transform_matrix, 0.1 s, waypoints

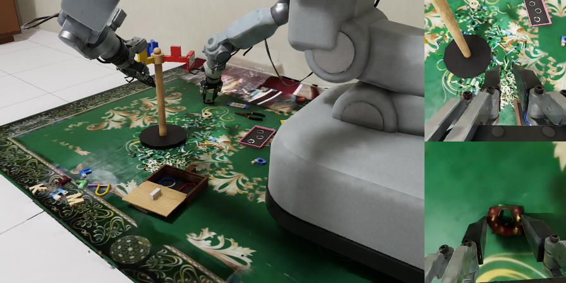R 604 -321 13, 35 -25 -90, -58 -81 0, 40. L 432 191 279, -2 -69 -73, -100 2 0, 16. Camera -365 993 696, 51 -71 -48, -81 -58 -1
right matrix: 0.736 -0.580 0.349 0.604 -0.525 -0.815 -0.247 -0.321 0.428 -0.002 -0.904 0.013; gripper: 0.040
left matrix: -0.011 -1.000 -0.016 0.432 -0.726 0.019 -0.687 0.191 0.687 0.005 -0.726 0.279; gripper: 0.016

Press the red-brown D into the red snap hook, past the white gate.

right matrix: 0.735 -0.580 0.350 0.604 -0.525 -0.815 -0.248 -0.321 0.429 -0.002 -0.903 0.012; gripper: 0.000
left matrix: -0.007 -1.000 -0.030 0.414 -0.718 0.026 -0.696 0.199 0.696 0.017 -0.718 0.263; gripper: 0.015
